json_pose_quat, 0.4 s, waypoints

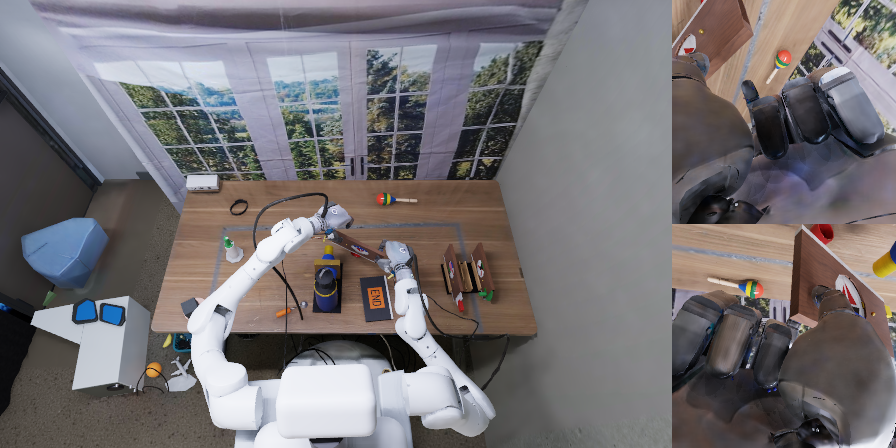R 506 -187 220, 36 34 -87, -85 50 -16, 9, tips -39 -159 223, -38 -176 223, -17 -149 123, 4 -150 118, 19 -160 112. L 563 -67 292, 19 -5 -98, 84 -51 19, 37, tips -71 136 224, -70 183 225, -35 144 125, -13 145 122, 3 153 113. Camera -113 -18 1442, 53 -2 -85, -7 -100 -2
{"right": {"position": [0.506, -0.187, 0.220], "rotation": [0.250, -0.499, 0.828, 0.056], "gripper": 0.009, "thumb": [-0.039, -0.159, 0.223], "index": [-0.038, -0.176, 0.223], "middle": [-0.017, -0.149, 0.123], "ring": [0.004, -0.150, 0.118], "little": [0.019, -0.160, 0.112]}, "left": {"position": [0.563, -0.067, 0.292], "rotation": [0.068, 0.866, 0.491, 0.070], "gripper": 0.037, "thumb": [-0.071, 0.136, 0.224], "index": [-0.070, 0.183, 0.225], "middle": [-0.035, 0.144, 0.125], "ring": [-0.013, 0.145, 0.122], "little": [0.003, 0.153, 0.113]}}

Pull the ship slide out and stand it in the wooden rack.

{"right": {"position": [0.485, -0.294, 0.226], "rotation": [0.260, -0.335, 0.905, -0.035], "gripper": 0.000}, "left": {"position": [0.528, 0.017, 0.277], "rotation": [0.150, 0.817, 0.550, -0.080], "gripper": 0.040}}
